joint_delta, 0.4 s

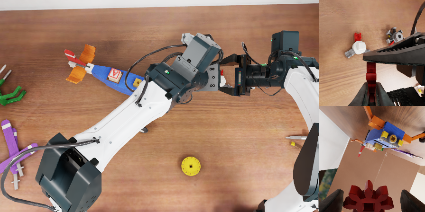R joints -6 103 72 -42 -63 86, 379 -134 182, 22 88 -43, -93 6 -36, 59. L joints -44 110 95 -35 3 -37, 373 -115 204, 44 -48 -76, -22 -87 43, 9. Camera 24 20 904, 36 0 -93, -3 -100 -1

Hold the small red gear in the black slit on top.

R481502518443493457501 L499501499499501500491
